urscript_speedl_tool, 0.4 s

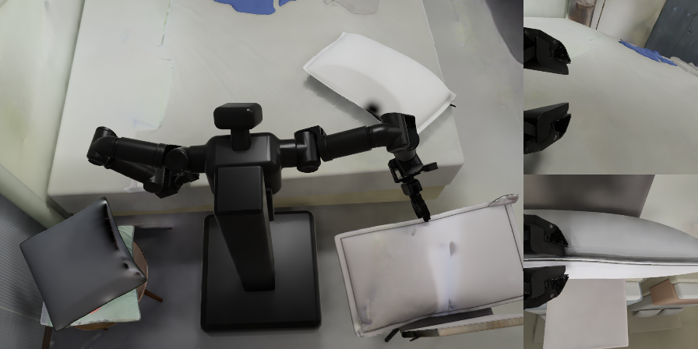R 542 1801 702, 37 46 -80, 9 -88 -46, 15. L -477 1850 1045, 11 47 88, 37 80 -47, 45. Camera 1953, -6 89 45, 100 6 0

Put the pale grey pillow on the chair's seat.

speedl(in_tool([0.001, -0.031, -0.004, -0.06, 0.00, -0.03]), a=5) # right
rq_move(254) # right
speedl(in_tool([0.000, 0.000, 0.000, 0.00, 0.00, 0.00]), a=5) # left
rq_move(114) # left
